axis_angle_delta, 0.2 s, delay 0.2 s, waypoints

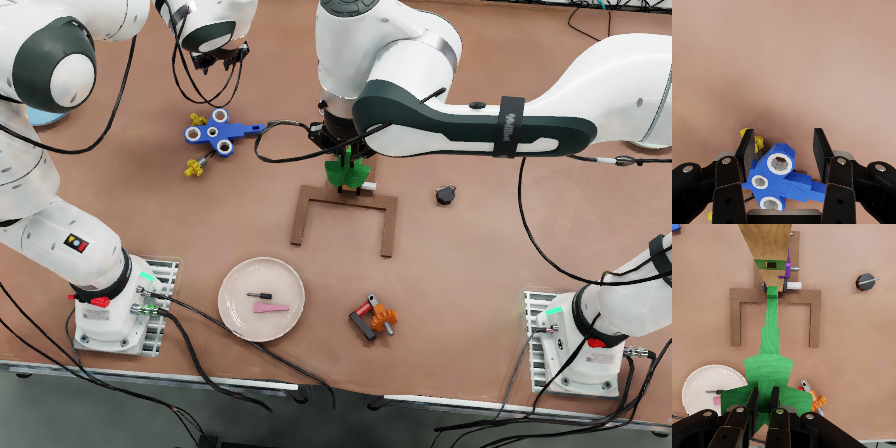R 167 25 388, -1 -3 -100, -7 -100 3, 13. L 538 376 156, 19 35 -92, 48 -85 -23, 52. Camera -283 21 1153, 39 2 -92, 8 -100 1

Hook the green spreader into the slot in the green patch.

right position: 1.1 0.6 0.2; rotation: 0.96 0.25 -0.12 1.3; gripper: 0.0
left position: 0.0 0.0 0.0; rotation: 0.64 -0.70 0.32 0.4; gripper: 5.2
